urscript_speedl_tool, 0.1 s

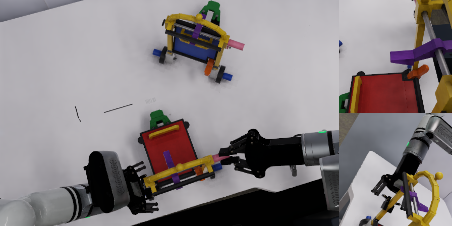R 106 771 124, -92 40 -1, -27 -60 75, 12. L -37 860 78, 62 75 21, 32 0 -95, 10. Camera 978, 0 97 26, 100 0 0

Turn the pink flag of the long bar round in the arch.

speedl(in_tool([0.000, -0.001, 0.000, -0.32, 0.00, -0.60]), a=5) # right
rq_move(255) # right
speedl(in_tool([0.000, 0.000, 0.000, 0.00, 0.00, 0.00]), a=5) # left
rq_move(255) # left
